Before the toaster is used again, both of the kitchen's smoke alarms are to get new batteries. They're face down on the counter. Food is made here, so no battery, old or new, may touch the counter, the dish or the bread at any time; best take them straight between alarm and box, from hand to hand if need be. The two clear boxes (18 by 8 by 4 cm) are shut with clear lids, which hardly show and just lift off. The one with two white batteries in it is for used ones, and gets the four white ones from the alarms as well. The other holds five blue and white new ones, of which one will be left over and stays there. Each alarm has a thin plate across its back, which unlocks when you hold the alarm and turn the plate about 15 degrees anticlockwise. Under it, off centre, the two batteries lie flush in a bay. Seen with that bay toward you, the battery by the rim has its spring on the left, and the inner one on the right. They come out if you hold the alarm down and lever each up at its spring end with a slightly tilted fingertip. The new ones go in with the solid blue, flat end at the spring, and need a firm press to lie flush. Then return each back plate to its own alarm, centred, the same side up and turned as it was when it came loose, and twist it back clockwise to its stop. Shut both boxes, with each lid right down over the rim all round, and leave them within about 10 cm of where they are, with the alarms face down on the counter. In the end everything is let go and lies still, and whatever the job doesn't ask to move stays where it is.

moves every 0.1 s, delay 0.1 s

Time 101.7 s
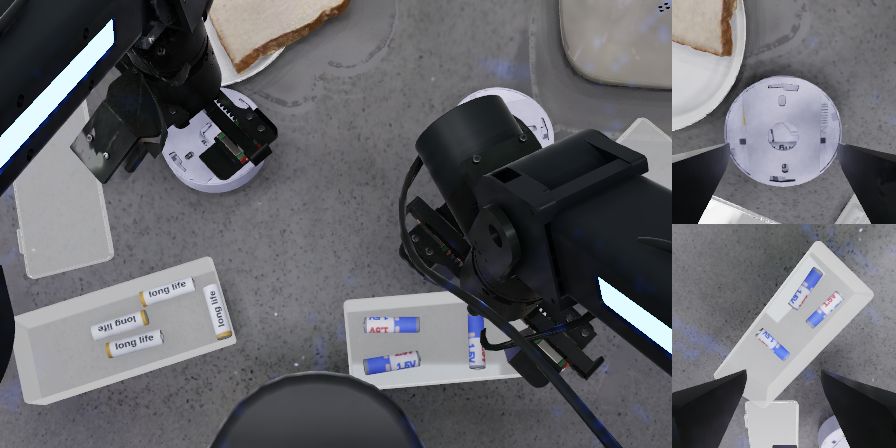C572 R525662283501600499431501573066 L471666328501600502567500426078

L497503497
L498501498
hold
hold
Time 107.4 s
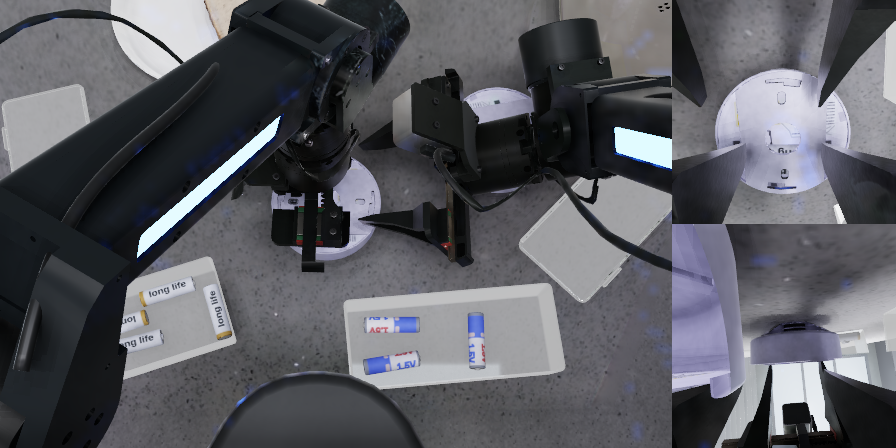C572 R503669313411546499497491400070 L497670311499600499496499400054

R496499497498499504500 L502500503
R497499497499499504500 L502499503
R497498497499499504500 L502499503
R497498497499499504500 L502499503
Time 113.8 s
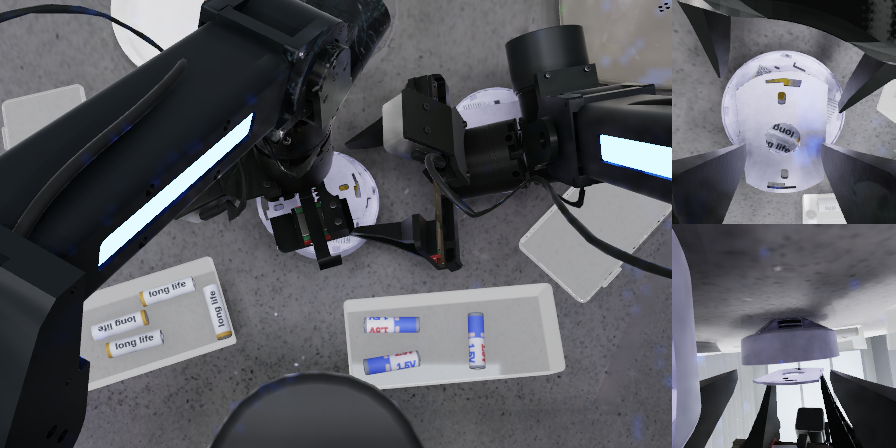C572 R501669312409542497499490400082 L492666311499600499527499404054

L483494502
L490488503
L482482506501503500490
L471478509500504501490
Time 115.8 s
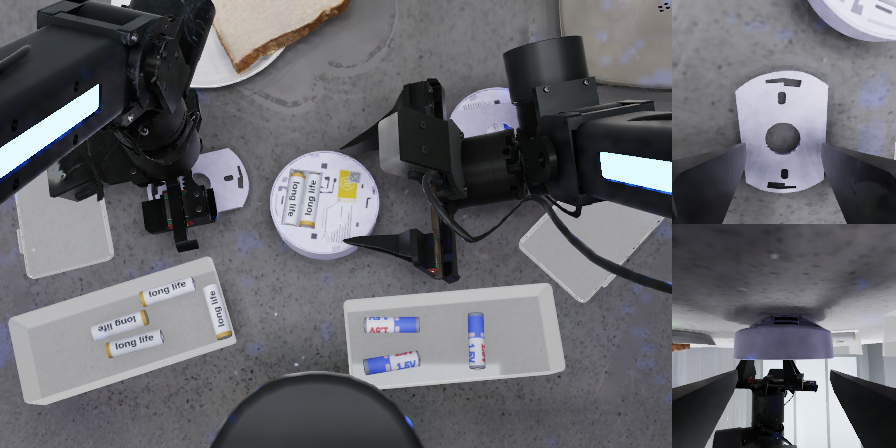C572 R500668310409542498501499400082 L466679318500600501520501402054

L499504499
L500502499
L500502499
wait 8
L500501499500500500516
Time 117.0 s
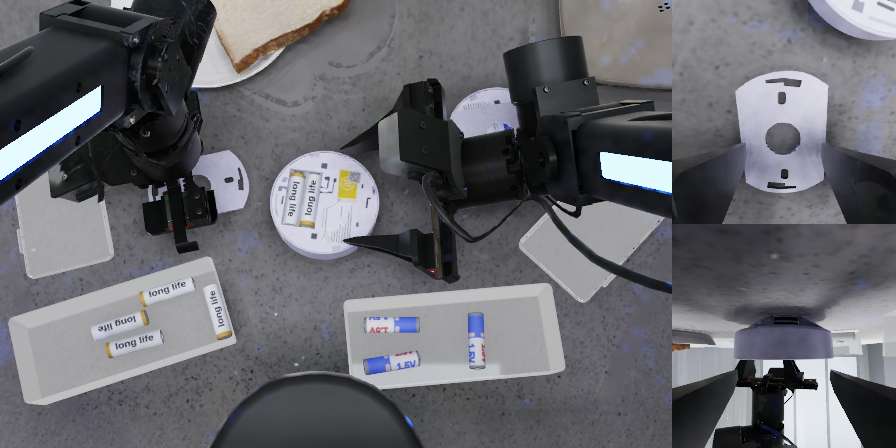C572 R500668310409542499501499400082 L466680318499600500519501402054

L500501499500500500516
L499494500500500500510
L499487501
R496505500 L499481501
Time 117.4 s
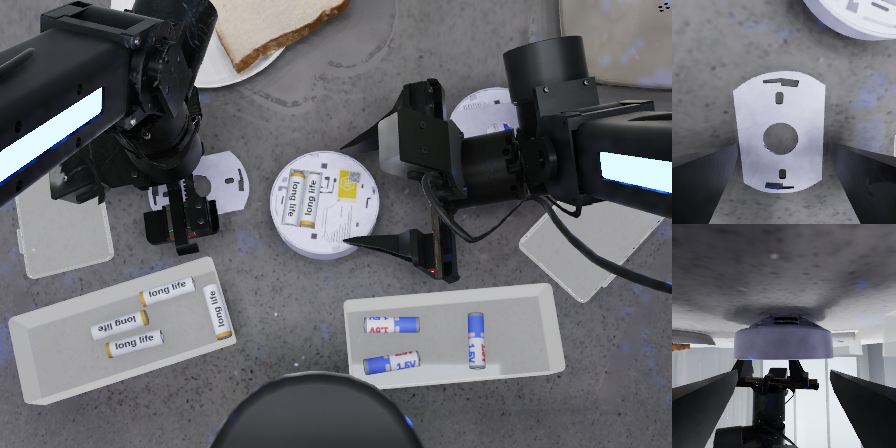C572 R500668310409542499501499400082 L466680318499600500519500402068

R493509501 L499475501
R495509500 L502475502
R499506500 L503479501500501500500
R502508501499501498500 L513476497500504500500
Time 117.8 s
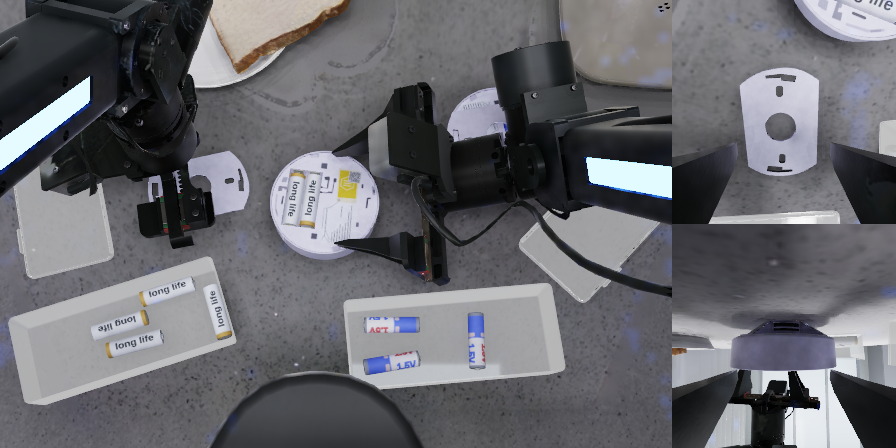C572 R498670310409542498501500400082 L466674318499600500518500402068

R504514500498501495500 L522471494501508500500
R505515500497501495500 L537474490501514500505
R506517500497501494500 L547481486501518500505
R506516499498501494500 L543492485500517501505
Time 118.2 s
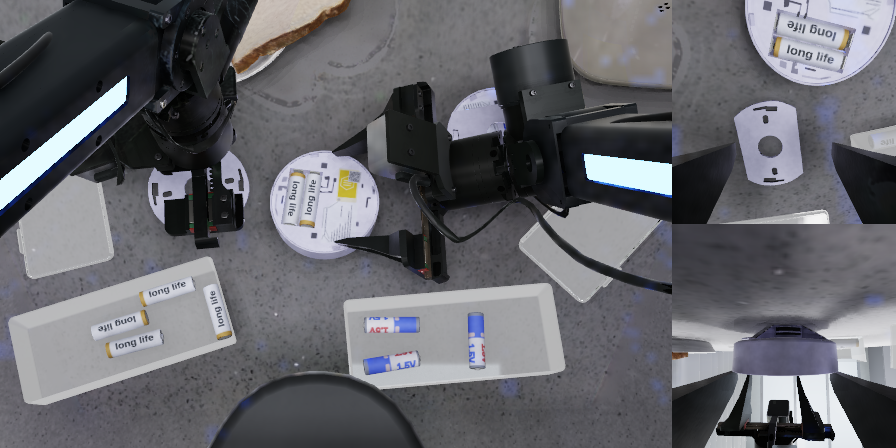C572 R498671310410543498502498400082 L477667315500600500505500400071

R506516499498501494500 L536497489500515501500
R506516499498501494500 L522502494501509501500
R506516499498502494500 L513504496500506501500
R506516499499502494500 L505501500
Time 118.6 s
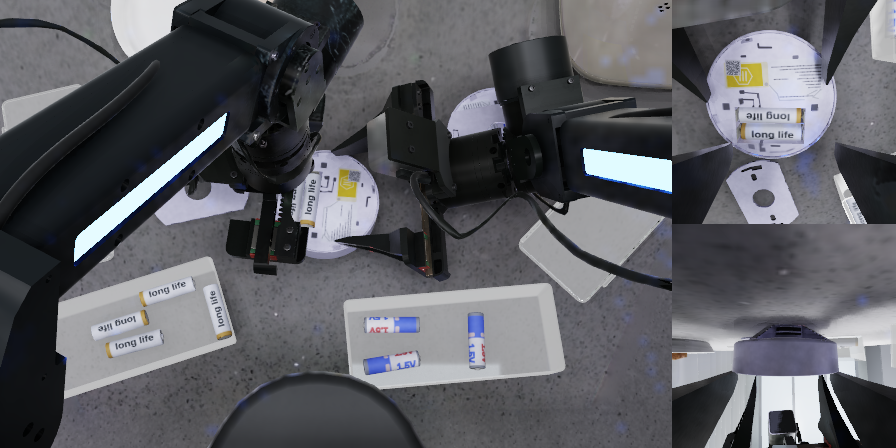C572 R498671311410543497502498400082 L490668310500600500488500401074

R506516499499502494500 L501498502
R506515499499502494500 L500495503
R506514499498502493500 L500495503
R506515499498502493500 L500495502
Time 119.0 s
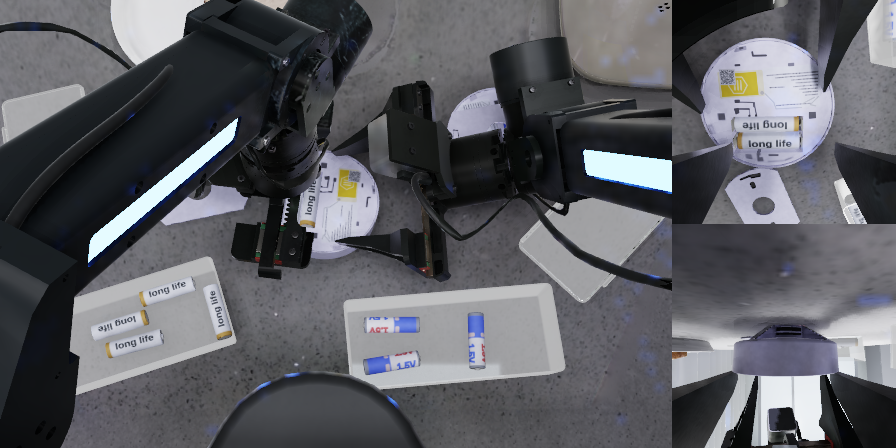C572 R498671311409542497503498400082 L491669309499600499486499401074

R506515499498502493500 L500496502
R506514499498502494500 L500496501
R506514499498502494500 L500497501
R506514500498502494500 L500498501
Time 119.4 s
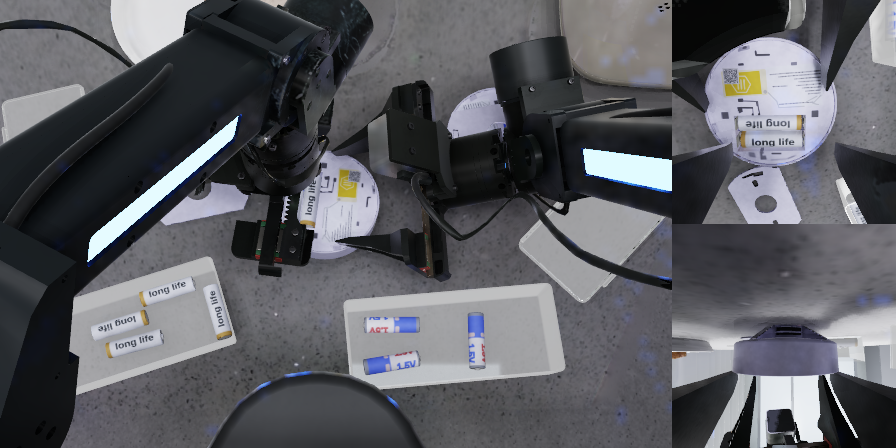C572 R498671311409542497503499400082 L491668310499600500486500401074

R506514500498502493500
R506514499499503493500
R506514499499503493500
R506514500498503493500
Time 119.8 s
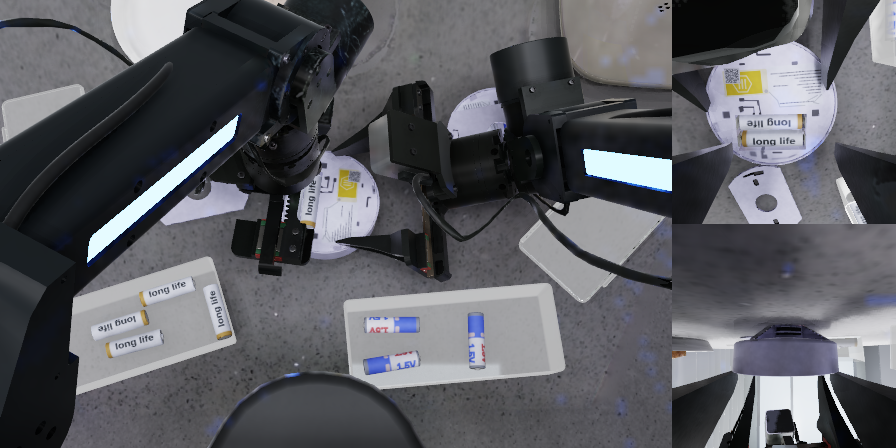C572 R498671311409542497503499400082 L491668310499600500486500401074

R506514500498502493500
R506514500498502493500 L500504500
R506514499498502493500 L501510500500499500500
R506514499498503493500 L501512500
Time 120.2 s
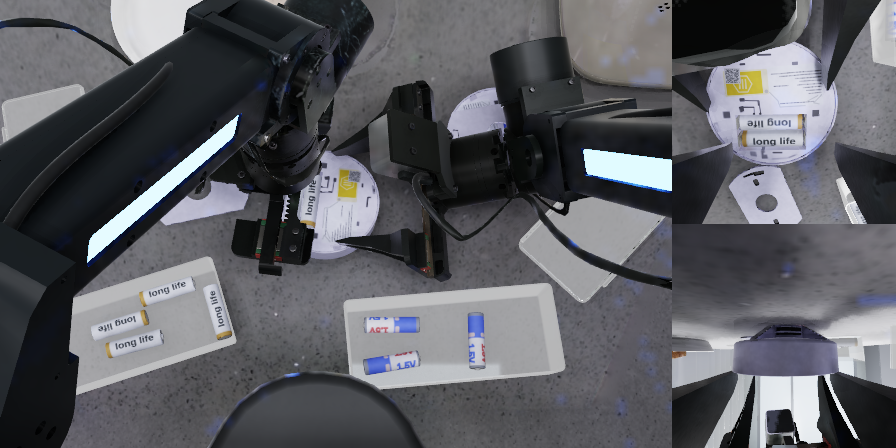C572 R498671311409542497503499400082 L491668310499600500486500401074

R506514500498503493500 L501513499500499500500
R506514500498503493500 L500510499500499500496
R506514500498502493500 L500507500
R506514500498503493500 L500505500
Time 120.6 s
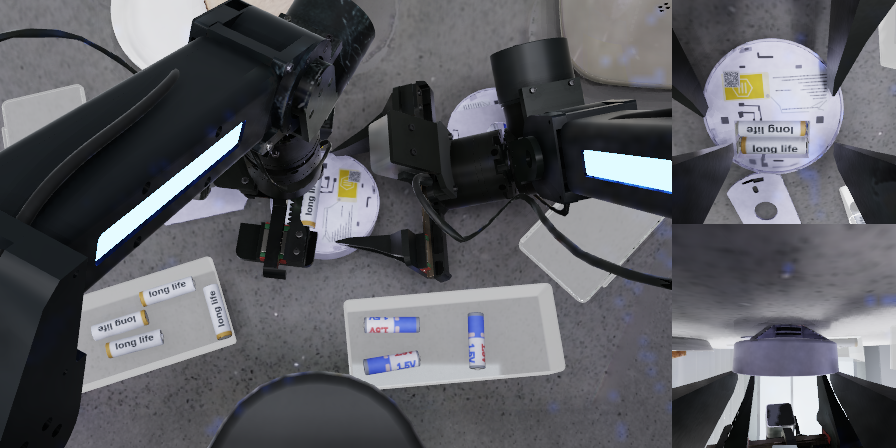C572 R498671311409542497503499400082 L491671310499600501487501401073

R506514500498503493500 L499505498
R506514500498503493500 L499505498
R506514500498502493500 L499505499
R506514500498502493500 L499505499499500500495
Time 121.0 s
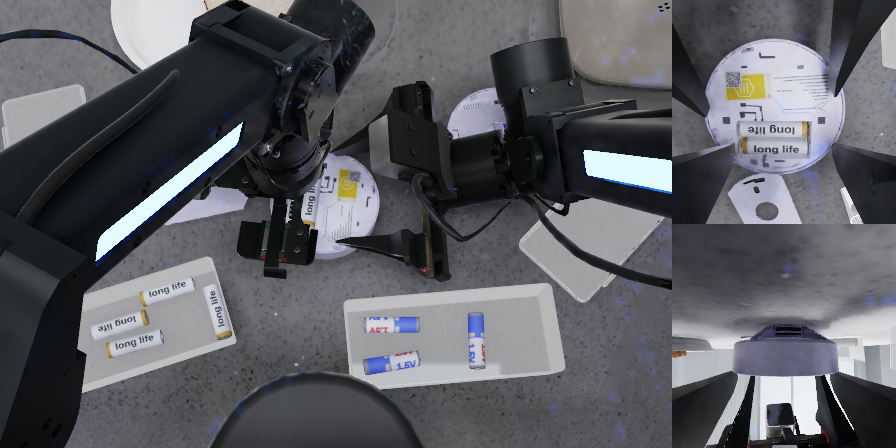C572 R498671311409542497503499400082 L491671310499600501487501401071

R506514499498502493500 L499505499499500500495
R506514499498503493500 L500504499499500500495
R506514499498503493500 L500503500
R506514499498503493500 L500502500500500500495
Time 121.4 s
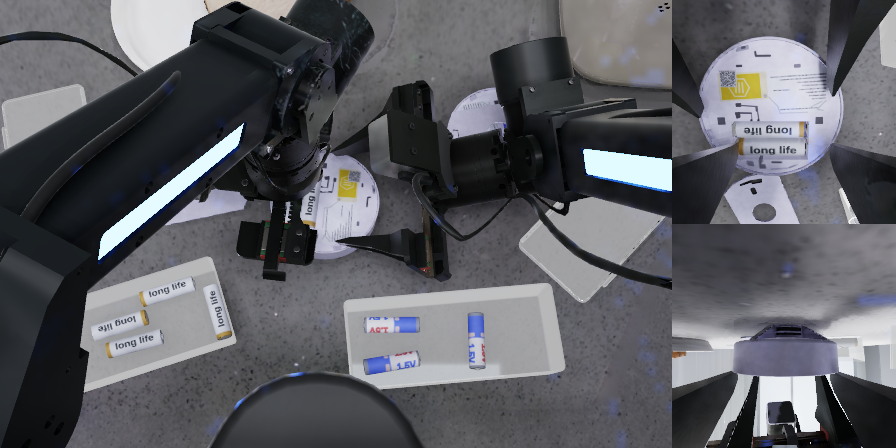C572 R498671311409542497503499400082 L491671310499600501487500401066

R506514500498502493500 L501502500500500500495
R506514500498502493500 L501502500500500500490
R506514499498502493500
R506514499498503493500
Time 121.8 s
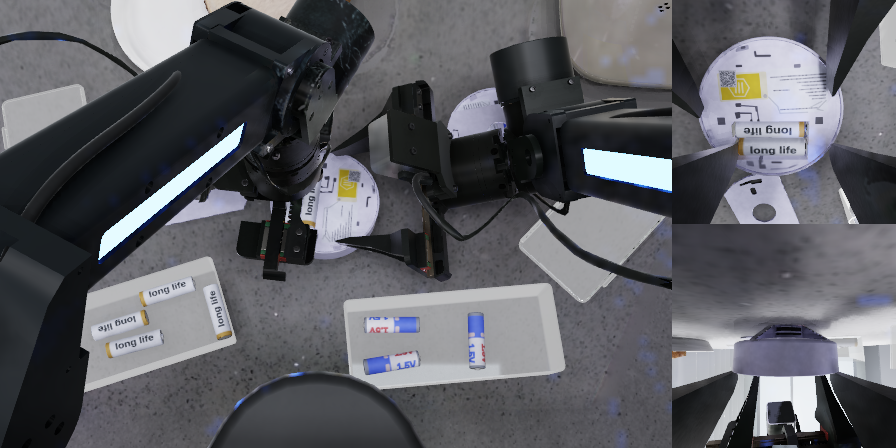C572 R498671311409542497503499400082 L491671310499600500487500401066

R506514499498503493500 L500502500
R506514500498503493500 L500500500502500500490
R506514500498502493500 L500498500504500499490
R506514499498502493500 L500496501507500499490
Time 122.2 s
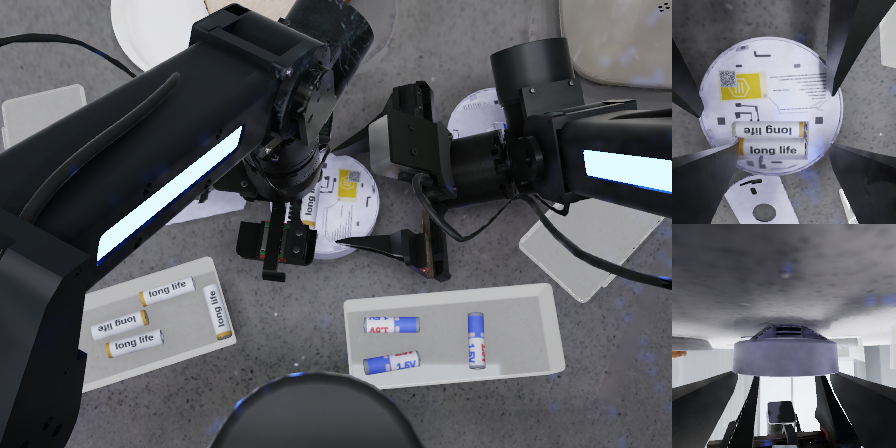C572 R498671311409542497503499400082 L491671310500600502487502401066

R506514499498503493500 L501495501509500500490
R506514500497503493500 L501494501510500500490
R506514500497503493500 L501494502510499500490
R506514500497503493500 L501494502509499499490
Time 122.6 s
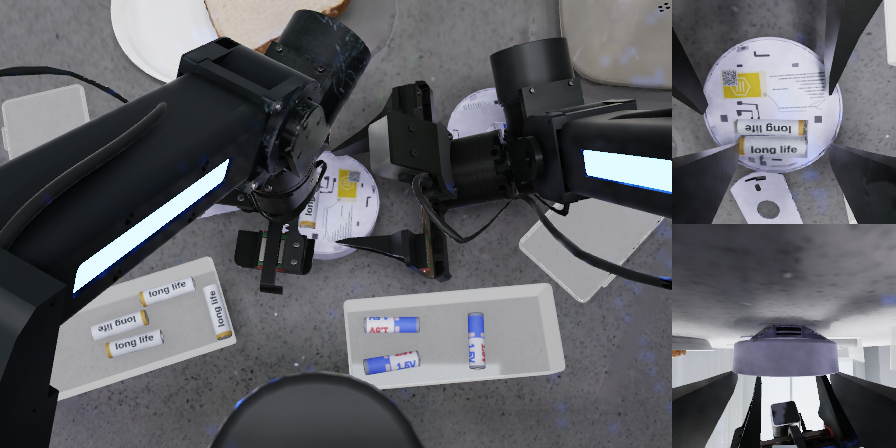C572 R498671311409542497503500400082 L491671310501599512487512402065

R506514500497503493500 L501494502508499499490
R506514499497503493500 L501495501505499499490
R506514500497503493500 L501496501503499500490
R506514500497503493500 L501496501
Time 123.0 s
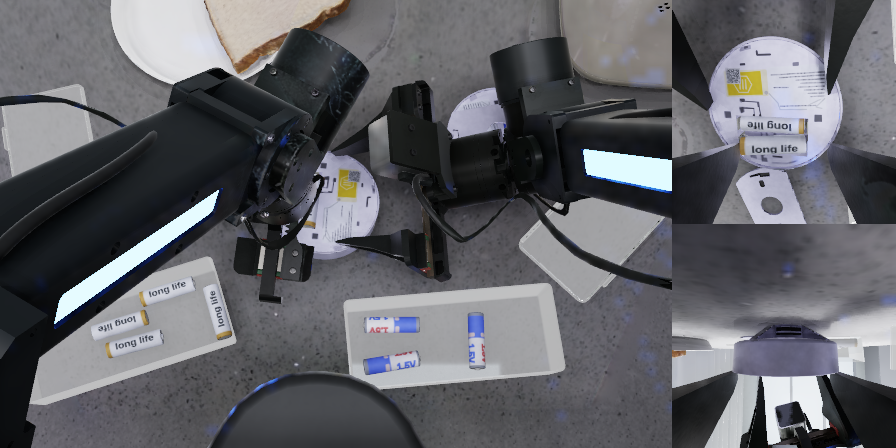C572 R498671311409542497503500400082 L491670310501598519487519403064

R506514499497503493500 L501496501
R506514499497503493500 L501496501
R506514500497503493500 L501497501
R506514499497503493500 L501497501
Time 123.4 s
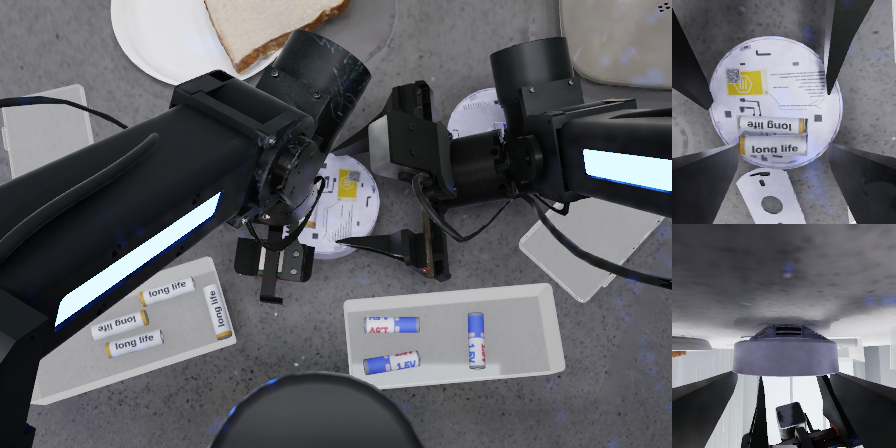C572 R498671311409542497503499400082 L491670310501598520487519403063

R506514499498503493500 L501497501
R506514500498503493500 L501498501
R506514500498503493500 L501498501
R506514499498502493500 L501498500
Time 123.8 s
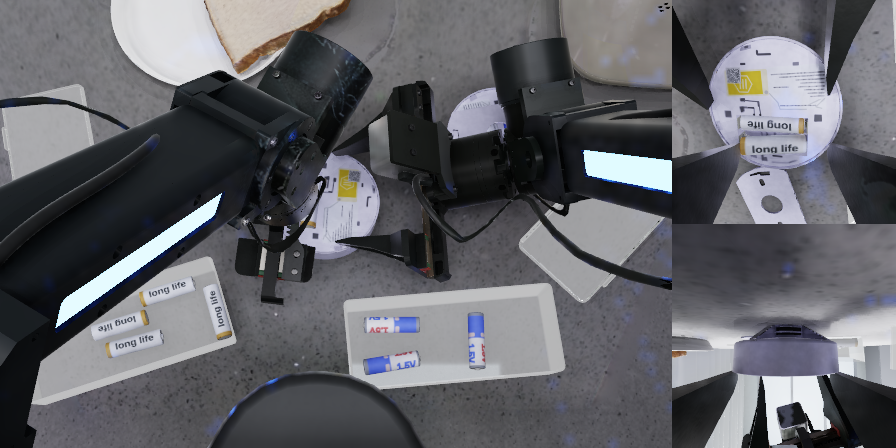C572 R498671311409542497503499400082 L491670310501598520487520403063

R506514500498502493500 L501498500
R506514499498502493500
R506514499498503493500
R506514499498503493500 L500499500500501499514
R506514499498502493500 L501499500500501499509
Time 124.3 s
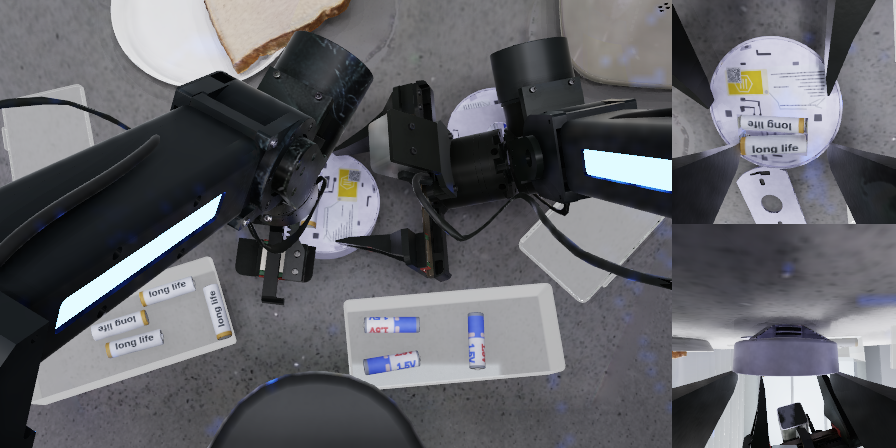C572 R498671311409542497503499400082 L491669310501598520488520403065

R506514499498502493500
R506514499498502493500 L499502500
R506514499498502493500 L499502500
R506514499498503493500 L499502500
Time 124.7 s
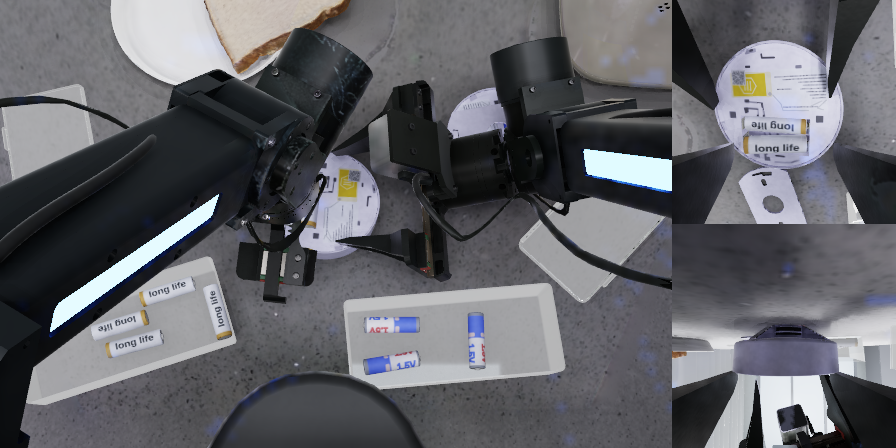C572 R498671311409542497503499400082 L492669310502598520488521403072

R506514499498503493500 L499498500497500501500
R506514500498503493500 L499493500495500501500
R506514499498502493500 L502495502491500502500
R506514499498502493500 L506500505488500502500
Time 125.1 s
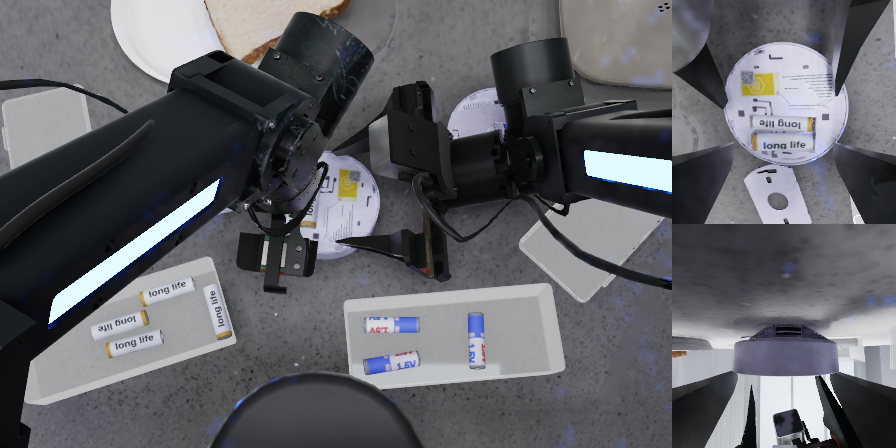C572 R498671311409542497503499400082 L492667312502598518488518402072

R506514499498502493500 L508504505486501502508
R506514499498503493500 L507505503486501503508
R506514499498503493500 L503504499490500503500
R506514500498502493500 L498503494494500502500
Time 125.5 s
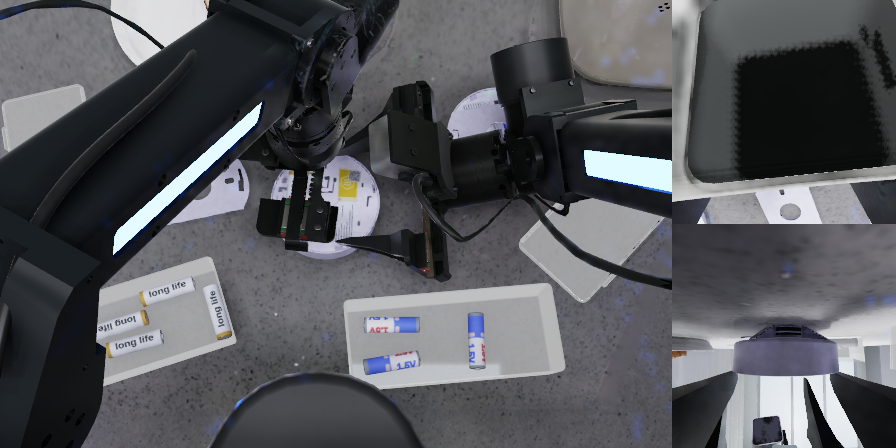C572 R498671311409542497503499400082 L496667316500600504487504401079

R506514500497502493500 L498502495497500501500
R506514499498502493500 L499501498
R506514499498503493500 L499501498
R506514499498503493500 L499502497
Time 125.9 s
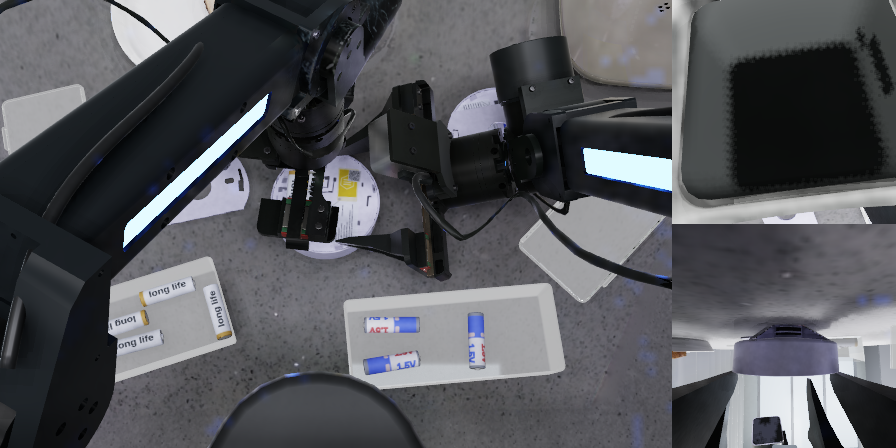C572 R498671311409542497503499400082 L496667315499600502487501401079

R506514499498503493500 L499502498
R506514499498502493500 L499502499
R506514499498502493500
R506514499498502493500
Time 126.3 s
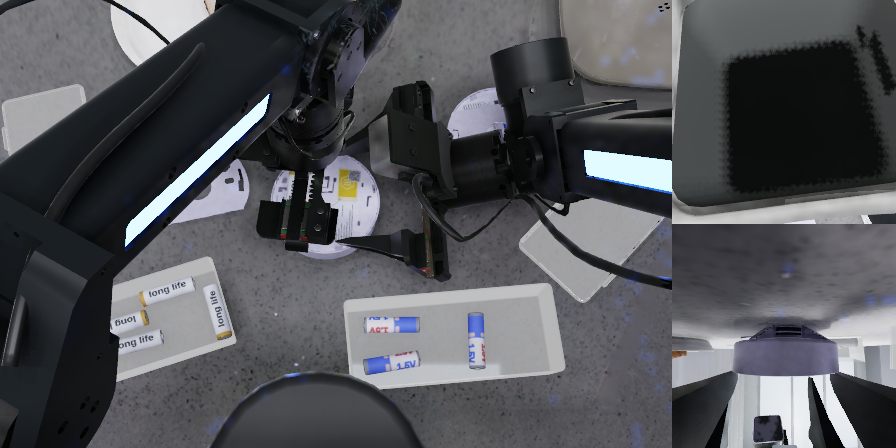C572 R498671311409542497503499400082 L496668314499600501487500401079

R506514500498503493500
R506514499498503493500
R506514499498502493500
R506514500498502493500
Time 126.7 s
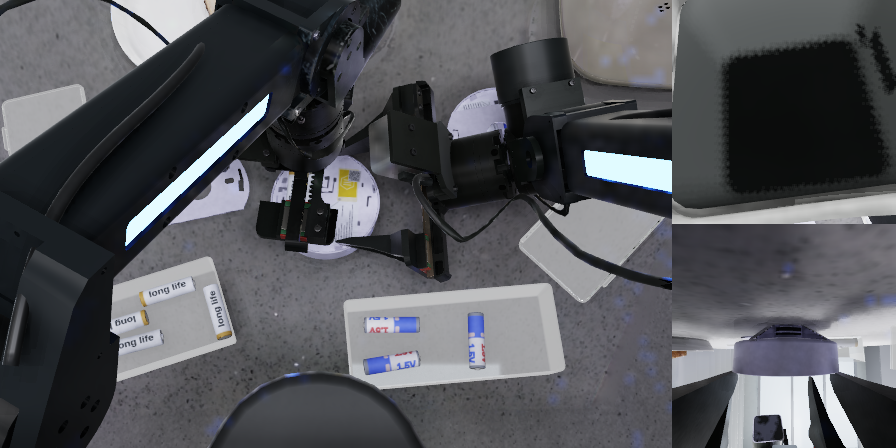C572 R498671311409542497503499400082 L495668314499600500487500401079

R506514499498502493500
R506514499498503493500 L500505500500499500500
R506514499498503493500 L500510500500498500500
R506514500498503493500 L500512500
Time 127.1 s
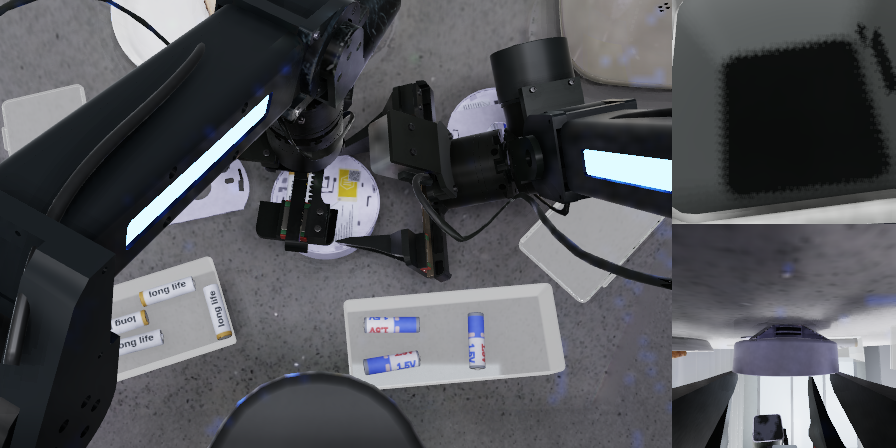C572 R498671311409542497503499400082 L495668314499600500488500401079

R506514500498502493500 L500511500500497500500
R506514499498502493500 L501506501
R506514499498503493500 L501505501
R506514499498503493500 L501505500
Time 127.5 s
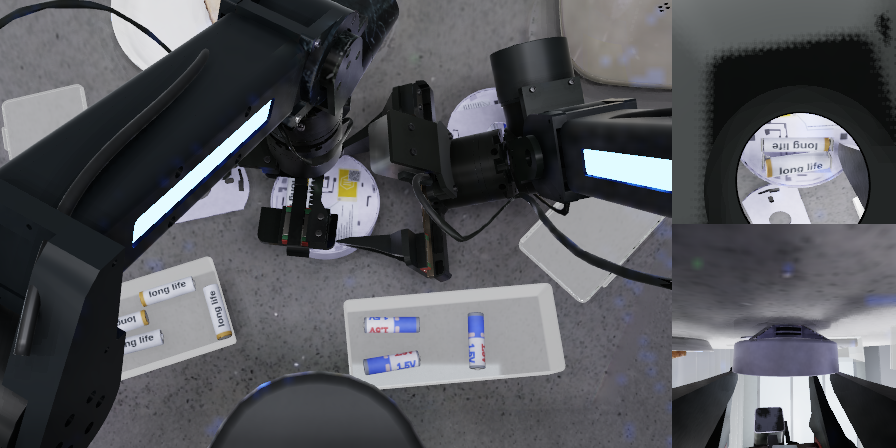C572 R498671311409542497503499400082 L495671314499600500489500401079

R506514500497503493500 L501504500
R506514500497502493500 L501504500
R506514499497502493500 L501505500501499500493
R506514499498503493500 L501505500501500500493
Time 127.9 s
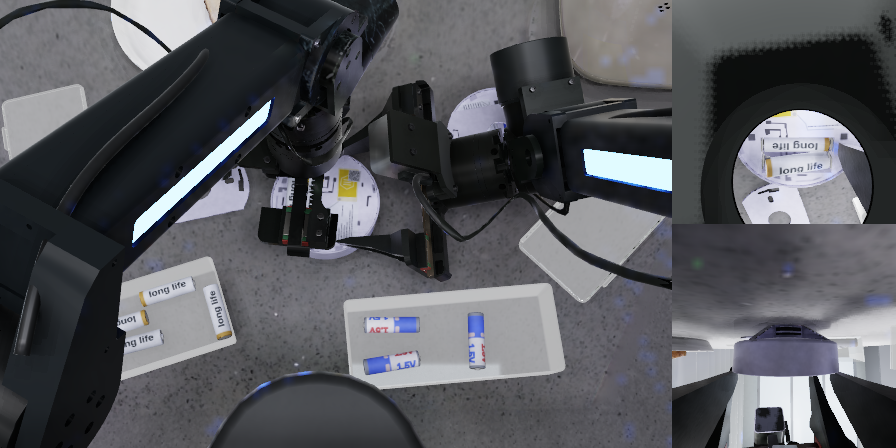C572 R498671311409542497503499400082 L495671314499600500490500401078

R506514499498503493500 L501504501501500500493
R506514500497503493500 L500504501
R506514500497503493500 L499504499500500500495
R506514499497503493500
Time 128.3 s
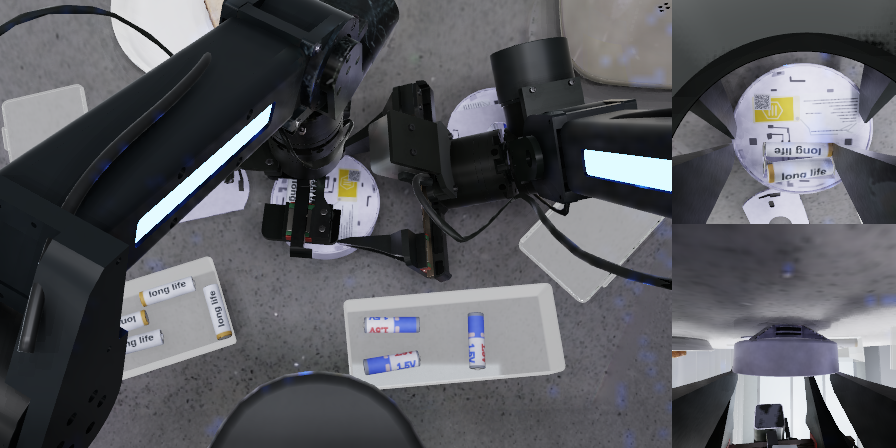C572 R498671311409542497503499400082 L496672315499600501490501400070

R506514499498503493500 L499501499500500500494
R506514500498503493500 L499501500499500500494
R506514500497503493500 L499501500499500500490
R506514499497502493500
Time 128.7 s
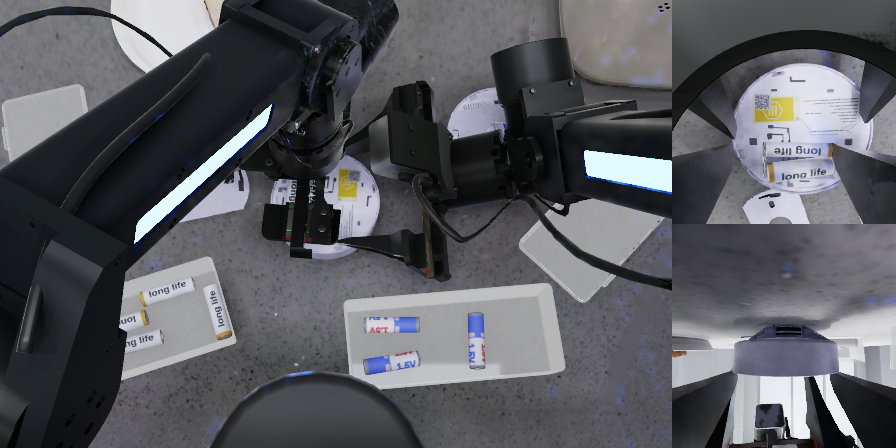C572 R498671311409542497503499400082 L496672315500600501490501400070

R506514499498502493500 L499499499498500501490
R506514499498503493500 L499497499496500501490
R506514499498503493500 L499495499493500501490
R505514499498502493500 L499494498491500501490
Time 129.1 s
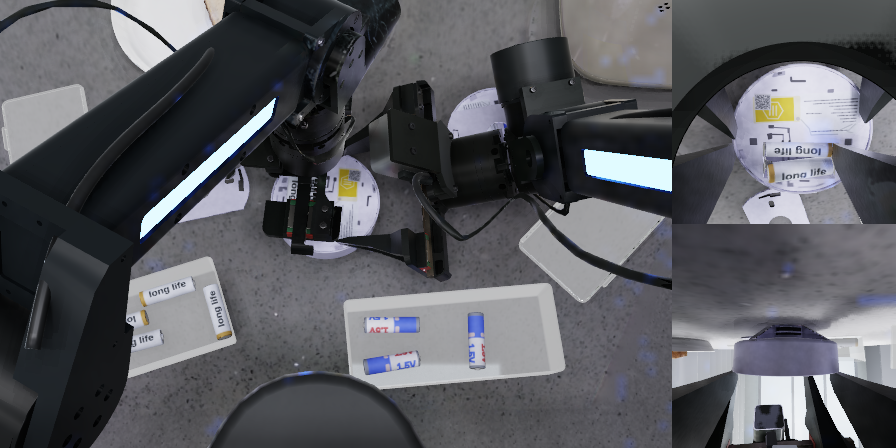C572 R498671311409542497503499400082 L496672315499600498491498400069

R506514499498502493500 L499493498490500501490
R506514499499502493500 L498493497490500501490
R505514499499502494500 L498494497491500500490
R505514499499502494500 L498494497491501500490
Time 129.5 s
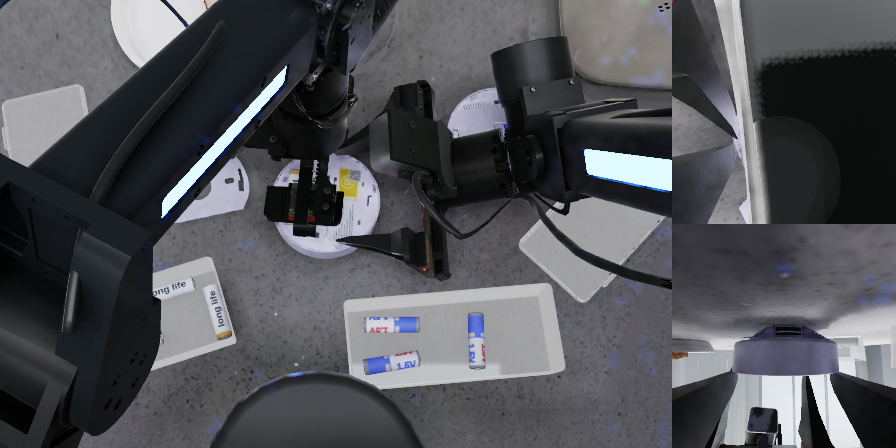C572 R498671311409542497502498400082 L496671315497599487491487401069

R505514499499502493500 L498495497494501500490
R505514499498502493500 L498496497
R506514499498502493500 L499496497
R506514499498502493500 L499496497
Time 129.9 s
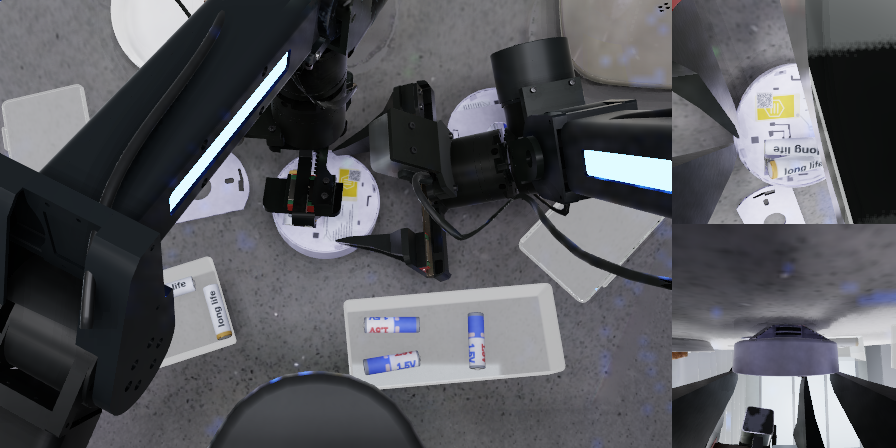C572 R498671311409542497502498400082 L496670315498598482491482402068

R505514499499502493500 L499496497
R505514499499502493500 L499496497
R506514499498502493500 L499496497
R506514499498502493500 L499497497
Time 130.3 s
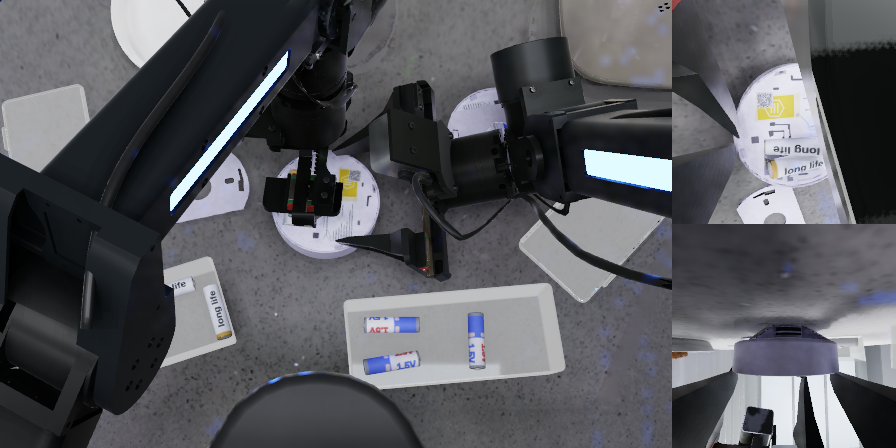C572 R498671311409542497503499400082 L496670315498598482491482402068

R505514499498502493500 L499497497
R505514499498502494500 L499497497
R505514499498502494500 L499497497
R505514499498502493500 L499498498
R506514499498502493500 L499498498
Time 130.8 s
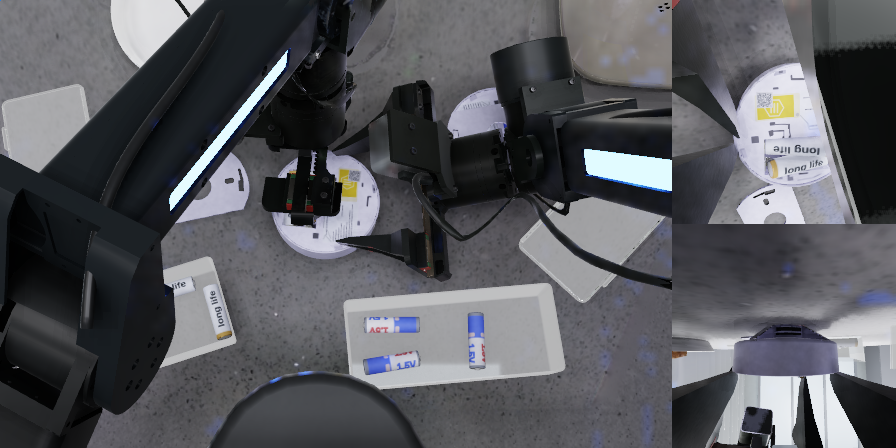C572 R498671311409542497503499400082 L496670315498598481491481402068

R506514499498503493500 L499498498
R506514500497503493500 L500498499
R507514501498503493500
R507514501498503493500
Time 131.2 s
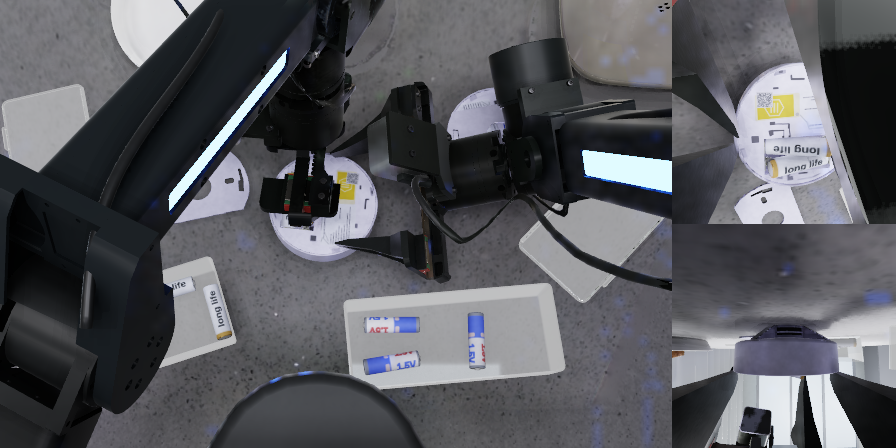C572 R498671310409542496504499400082 L495670314497598480490480402068

R507514501498503493500
R507514501498503493500
R507514501498503493500 L501499500500500500514
R507514501497503493500 L501499500500500500509
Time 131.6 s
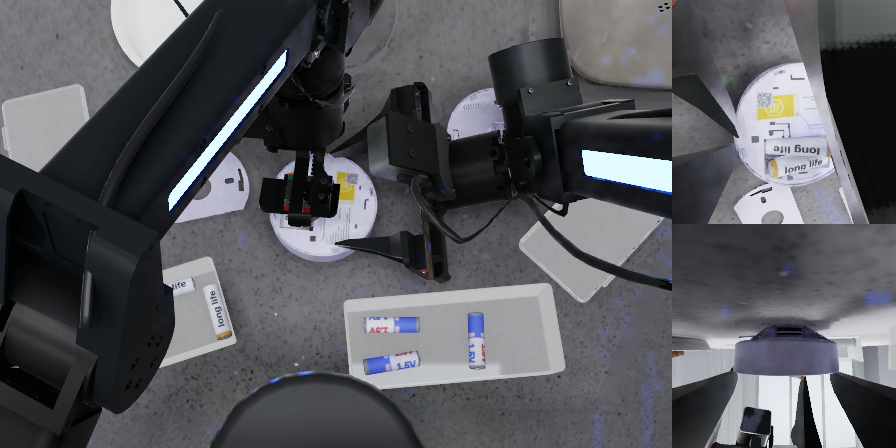C572 R498671310409542496504499400082 L495670314497598480490480403070

R507514501498503493500 L501501502
R507514501498503493500 L502502504
R507514501498503493500 L502502504
R507514501498503493500 L502502504
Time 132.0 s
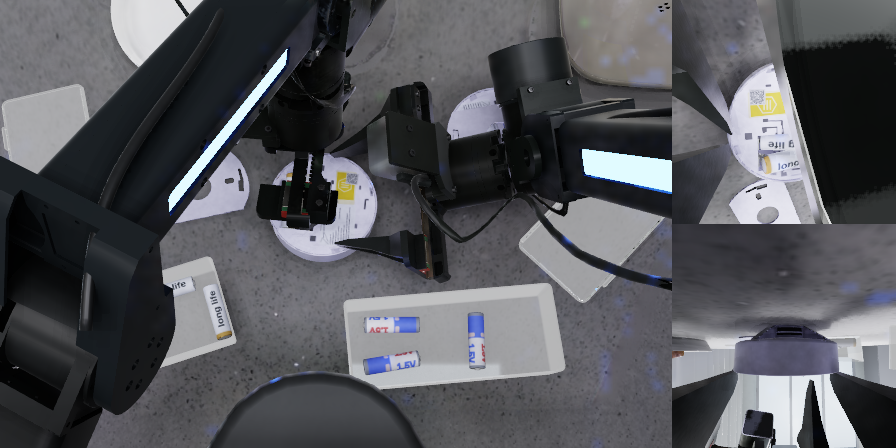C572 R498671310409542496504499400082 L495669313496598479490479403077

R507514501498503493500 L502498504504499499500
R507514501498503493500 L502493504506499499500
R507508501499504495500 L502489503505500499500
R506502501499504497500 L501487503504500500500
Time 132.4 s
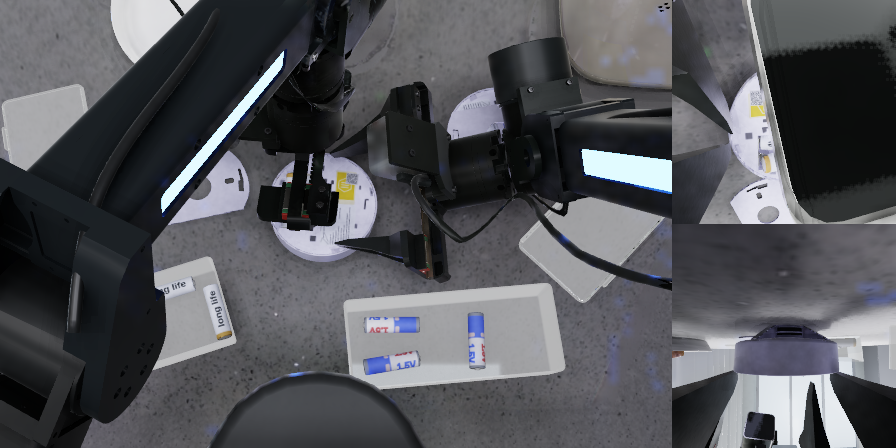C572 R498671310409542496504499400082 L495667313498598482490482402077

R515492501500504498500 L499493503503504500500
R524482501500504500500 L498497502502509499500
R524480501500502502500 L498499501503520498489
R514477500502499506500 L498499500505529496489
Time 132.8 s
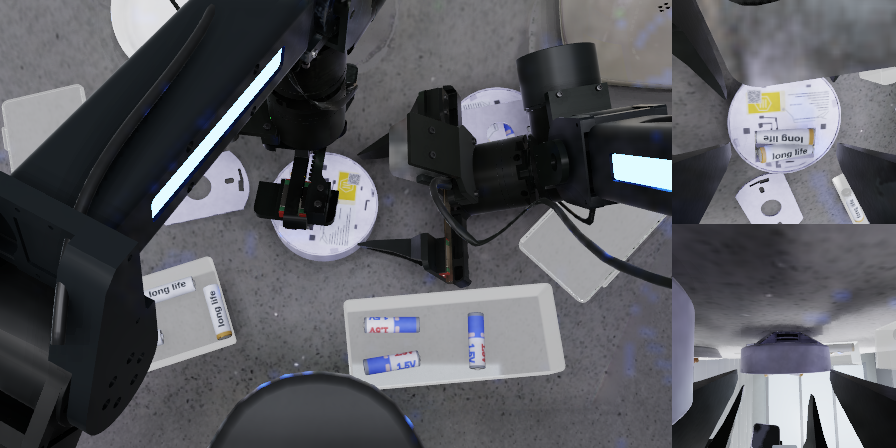C572 R505671310412548501497497400082 L496665312498599483482483403075

R503479495504497503495 L499498500507539495483
R499481491504498499495 L500498501508546494488
R499483482506500489483 L500500501508550495483
R500484474508500481486 L499500500508552496488
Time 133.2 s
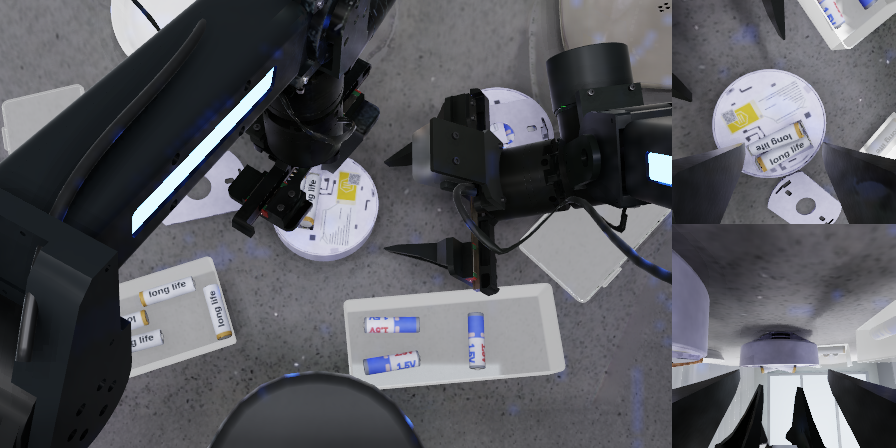C572 R510670306417555502496498400074 L495664309499599489438490422053

R501485467510501472473 L499501500508552497483
R503487461510503466479 L500500501508552497488
R502493464509503469475 L500502502508546497486
R502499470508504474485 L501503503507540498491
